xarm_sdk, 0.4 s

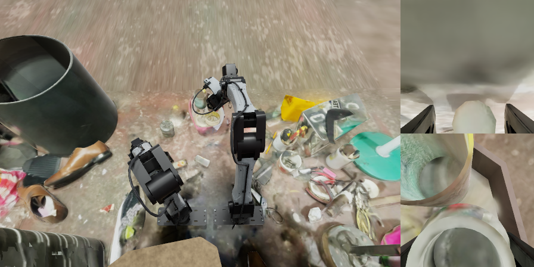R 494 -30 129, 35 36 -87, 71 -70 0, 66. L 211 162 18, 17 -46 -87, 93 36 -1, 56. Camera -123 26 923, 49 1 -87, -1 -100 -2
right.set_servo_cartesian([494.4, -29.5, 129.1, -180.0, -30.1, 45.4])
right.set_gripper_position(568)
left.set_servo_cartesian([210.9, 162.0, 18.1, -179.6, 29.4, 111.4])
left.set_gripper_position(487)

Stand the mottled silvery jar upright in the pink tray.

right.set_servo_cartesian([493.1, -29.6, 128.1, -179.8, -30.0, 45.2])
right.set_gripper_position(433)
left.set_servo_cartesian([212.8, 161.0, 18.0, -180.0, 29.7, 111.5])
left.set_gripper_position(485)
